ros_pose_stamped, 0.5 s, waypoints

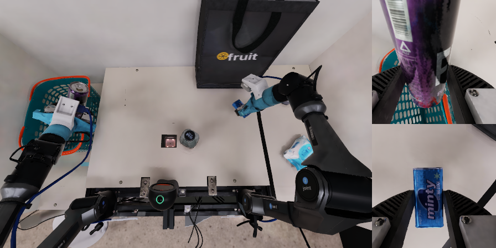R 358 -283 236, 16 21 -96, 55 -83 -8, 39. L 338 373 299, 76 25 -60, -16 -82 -55, 56. Camera 112 -43 812, 30 0 -95, -1 -100 0
right_pose: {position: {x: 0.3578, y: -0.2830, z: 0.2359}, orientation: {x: -0.950, y: -0.283, z: -0.109, w: 0.077}}
right_gripper: {position: 0.0394}
left_pose: {position: {x: 0.3384, y: 0.3734, z: 0.2993}, orientation: {x: -0.874, y: 0.191, z: -0.385, w: 0.229}}
left_gripper: {position: 0.0559}

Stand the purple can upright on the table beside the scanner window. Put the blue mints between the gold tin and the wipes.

right_pose: {position: {x: 0.3387, y: -0.4411, z: 0.2323}, orientation: {x: -0.987, y: -0.077, z: -0.138, w: 0.022}}
right_gripper: {position: 0.0000}
left_pose: {position: {x: 0.2886, y: 0.2248, z: 0.2661}, orientation: {x: -0.799, y: 0.285, z: -0.529, w: -0.015}}
left_gripper: {position: 0.0149}
